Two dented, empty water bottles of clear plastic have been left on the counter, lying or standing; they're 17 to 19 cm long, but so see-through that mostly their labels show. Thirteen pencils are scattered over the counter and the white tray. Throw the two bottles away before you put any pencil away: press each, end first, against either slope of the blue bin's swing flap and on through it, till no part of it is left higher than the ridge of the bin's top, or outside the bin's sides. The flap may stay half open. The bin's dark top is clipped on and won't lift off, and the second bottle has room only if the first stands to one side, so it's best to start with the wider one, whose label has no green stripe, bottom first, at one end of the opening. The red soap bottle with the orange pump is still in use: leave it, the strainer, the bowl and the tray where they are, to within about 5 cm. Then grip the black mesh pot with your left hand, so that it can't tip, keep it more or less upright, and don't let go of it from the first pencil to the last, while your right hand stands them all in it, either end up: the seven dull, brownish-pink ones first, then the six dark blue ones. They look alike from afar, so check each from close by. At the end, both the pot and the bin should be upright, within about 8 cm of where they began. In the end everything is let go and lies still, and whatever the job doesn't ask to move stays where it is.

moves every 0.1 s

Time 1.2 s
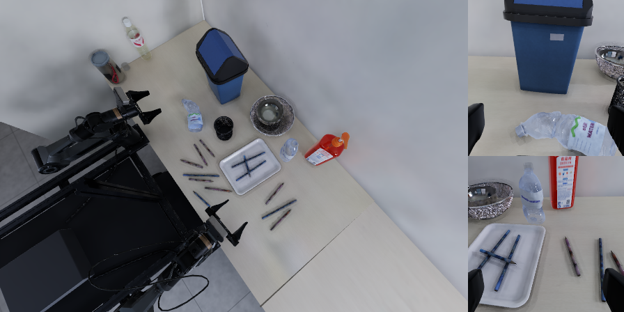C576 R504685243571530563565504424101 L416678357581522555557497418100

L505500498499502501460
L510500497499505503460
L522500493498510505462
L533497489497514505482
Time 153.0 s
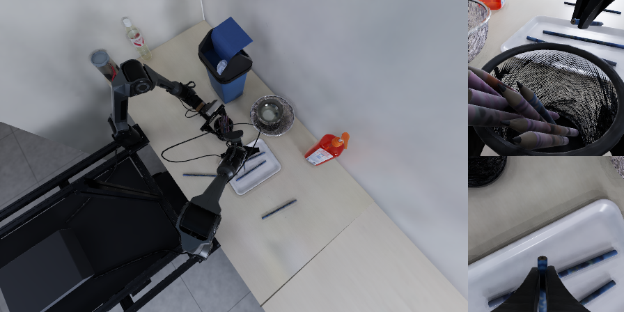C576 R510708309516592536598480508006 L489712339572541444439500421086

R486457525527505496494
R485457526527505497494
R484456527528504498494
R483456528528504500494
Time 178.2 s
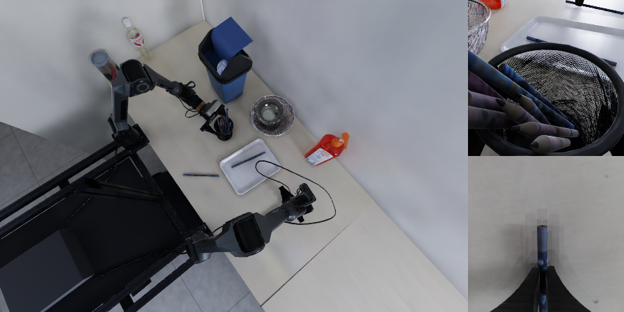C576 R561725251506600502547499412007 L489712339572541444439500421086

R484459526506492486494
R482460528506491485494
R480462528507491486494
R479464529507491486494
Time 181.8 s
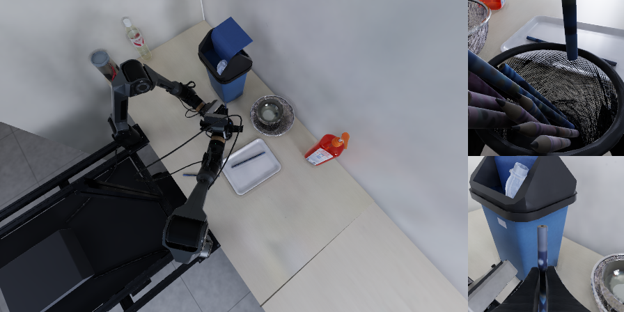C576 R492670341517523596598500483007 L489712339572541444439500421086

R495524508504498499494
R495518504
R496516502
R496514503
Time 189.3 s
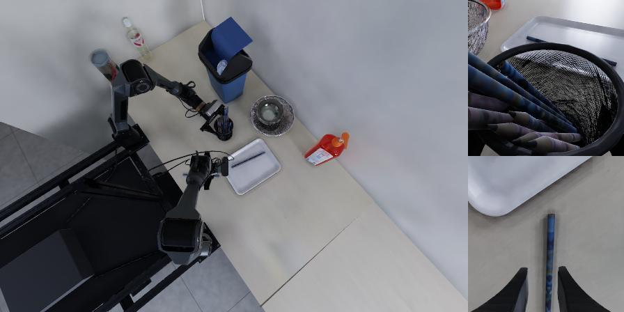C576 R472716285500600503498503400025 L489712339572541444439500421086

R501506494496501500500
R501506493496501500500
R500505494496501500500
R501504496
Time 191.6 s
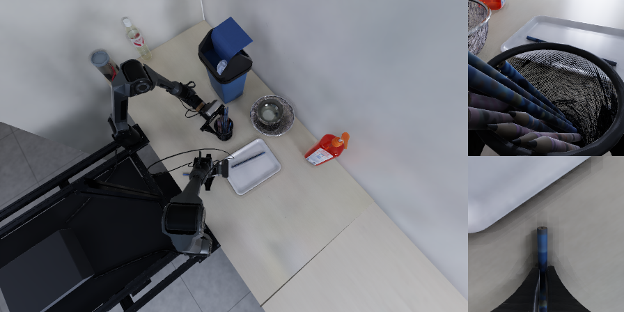C576 R472728285500600501497501400007 L489712339572541444439500421086

R500501497499500500494
R500501496499500500494
R500498497501499500494
R500494498504497501494
R501484501510494501494
R502475507515491501494
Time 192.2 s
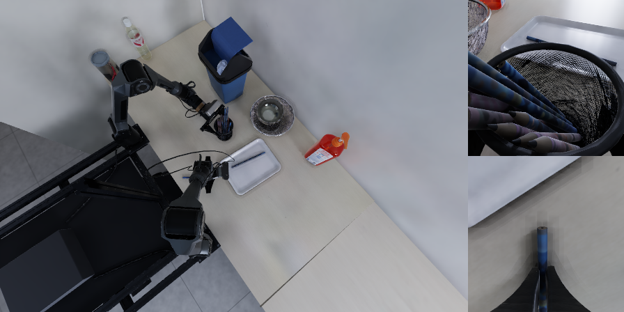C576 R472727282499600503503503400007 L489712339572541444439500421086

R503467516521490500494
R504463524525489499494
R505462526525488498494
R505462526525488496494
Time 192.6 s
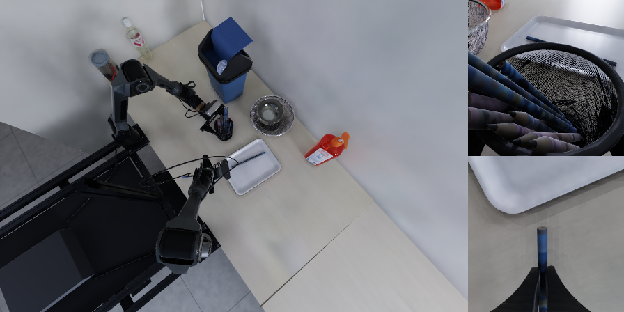C576 R473718286498597525516525405007 L489712339572541444439500421086

R506462527524488494494
R507461528524488493494
R508460530524488491494
R508459530524488490494
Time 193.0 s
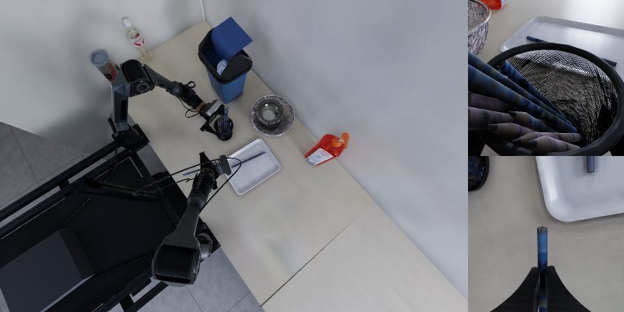C576 R475709293499589545532543416007 L489712339572541444439500421086

R509459531523489488494
R510459531523489487494
R510458532522490486494
R511457532522490484494
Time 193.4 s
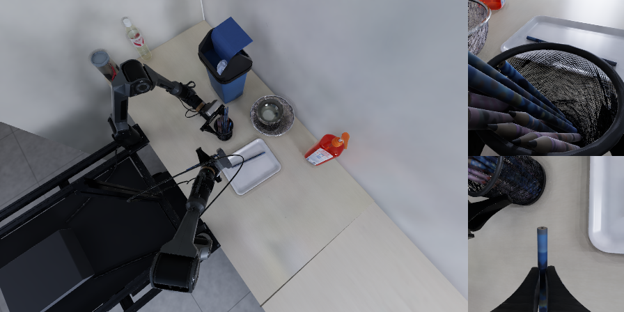C576 R477700300502578562549553431007 L489712339572541444439500421086

R511457532521491483494
R511455533521491481494
R511452535520492481494
R511449537520493480494
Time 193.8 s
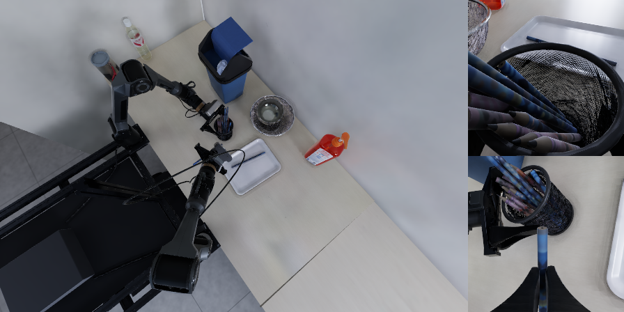C576 R481692308509566574565553445007 L489712339572541444439500421086

R510449539519493478494
R510451538518494476494
R511454538516496476494
R512455537516498476494
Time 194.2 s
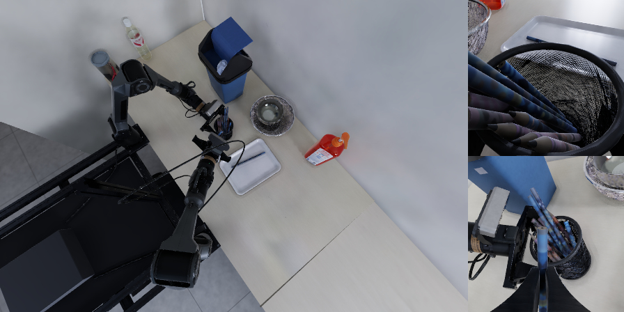C576 R484682318517551584581542458007 L489712339572541444439500421086

R512455538515499476494
R512455538514500475494
R513456538513501475494
R514457538512502475494
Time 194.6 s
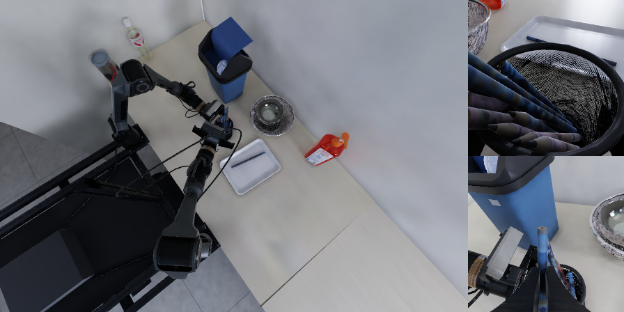C576 R487673330527537589590522464007 L489712339572541444439500421086

R513464537510504476494
R513470536508504477494
R510487528506504482494
R508500521505504487494
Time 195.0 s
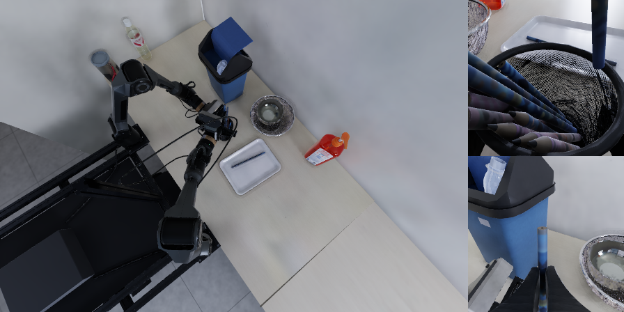C576 R491672339536527589592502462007 L489712339572541444439500421086

R504513513505502493494
R501516509506501496494
R499509506506500499494
R499508505506500500494
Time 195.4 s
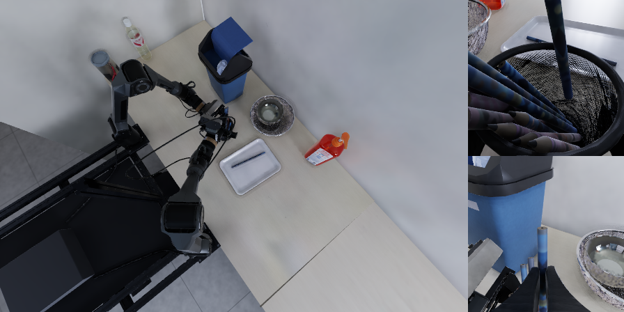C576 R492681341539525589592497461007 L489712339572541444439500421086

R498506505506500500494
R499506505506500500494
R499503504505500500494
R498500504505500500494
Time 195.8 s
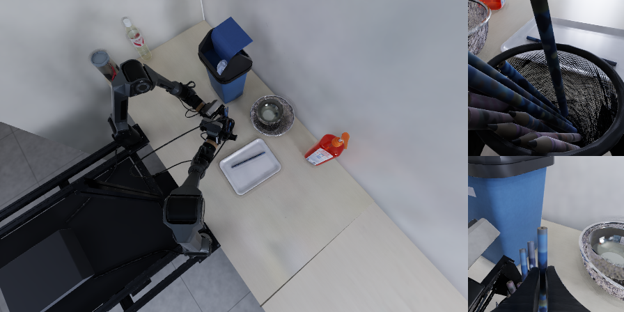C576 R492687341539525589592498461007 L489712339572541444439500421086

R499497504505500500494
R499496505505500500494
R499496505505500500494
R499496505505500500494
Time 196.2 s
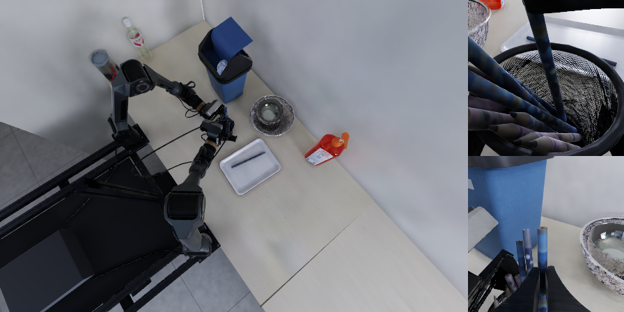C576 R492690341539524589592498461007 L489712339572541444439500421086

R499495504505500500494
R499494504504500500494
R499491504504500500494
R499489505505500500494
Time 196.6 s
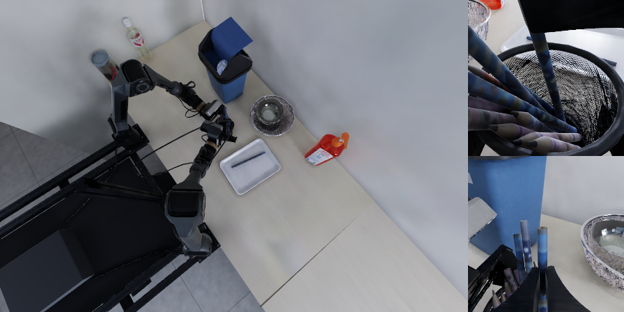C576 R492692341539524589592498461007 L489712339572541444439500421086

R499488505505500500494
R499488505505500500494
R499488504505500500494
R499487504505500500494
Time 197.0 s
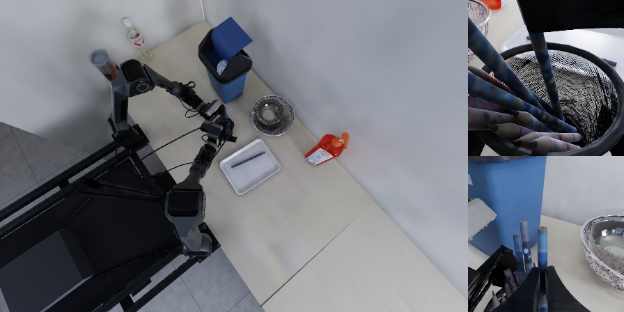C576 R492692341539523589592498460007 L489712339572541444439500421086

R499489504504500500494
R499491504
R499493503
R499494502
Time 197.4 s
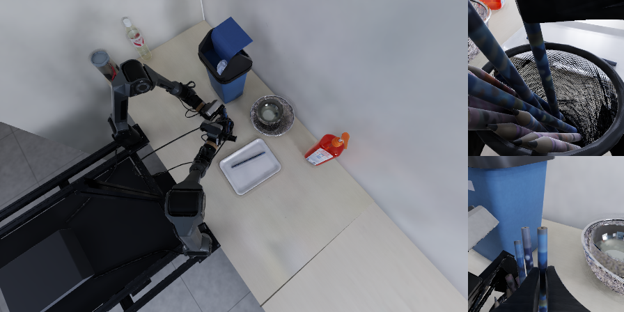C576 R492691341539522590592499460007 L489712339572541444439500421086

R500495501
R500497501
R500498501
R500498500
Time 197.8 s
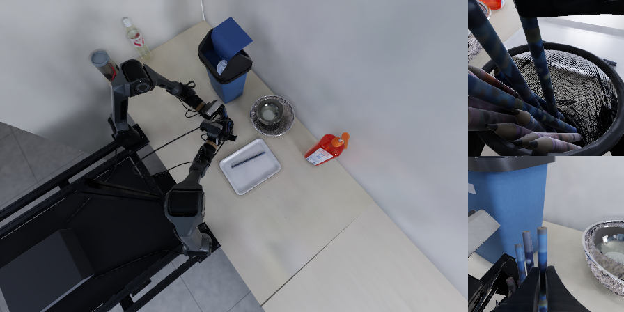C576 R492690342539521590592499461007 L489712339572541444439500421086

hold
hold
R500499500500500500520
R500499500500500500520
R500499500500500500514
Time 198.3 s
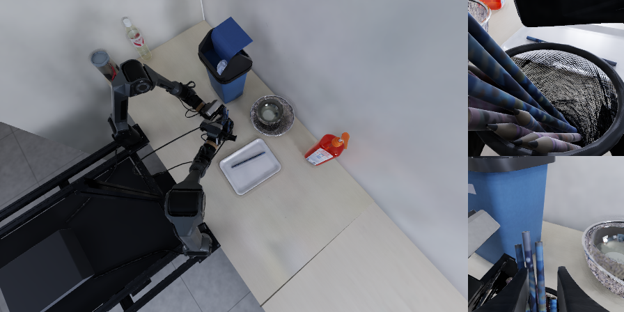C576 R492690342539521590592499461025 L489712339572541444439500421086

hold
hold
hold
R500499495498499502500
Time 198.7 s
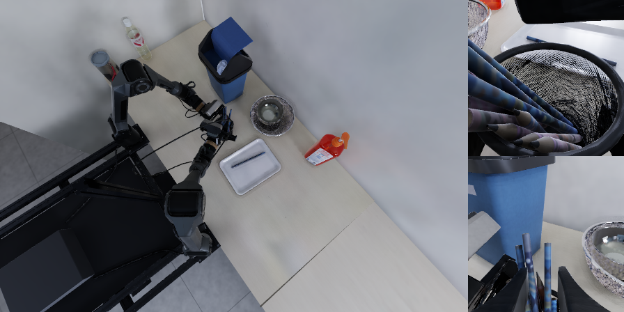C576 R492689342539521590592499461025 L489712339572541444439500421086

R499498491497499505500
R501501480493498511500
R503506470489497515500
R510514463486499518500
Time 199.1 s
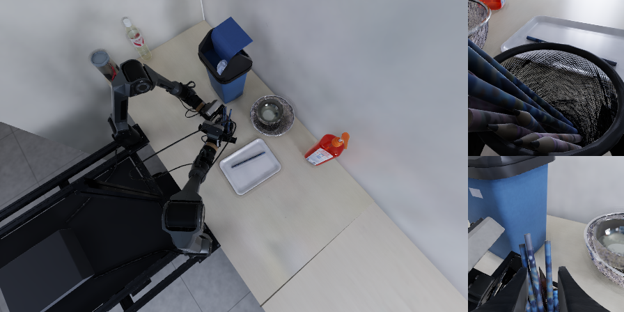C576 R491686336533529590593508463025 L489712339572541444439500421086

R515518462484501519500
R520523464483504520500
R521526466482505520500
R522528468481506519500
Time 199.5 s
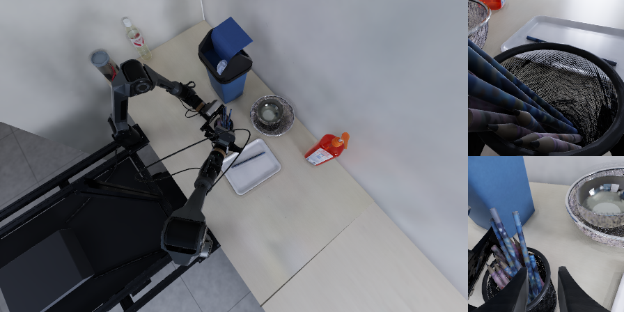C576 R497690326528550582588522457025 L489712339572541444439500421086

R522529469481507518500
R523526473482508518500
R523523476483508517500
R522521479483509517500
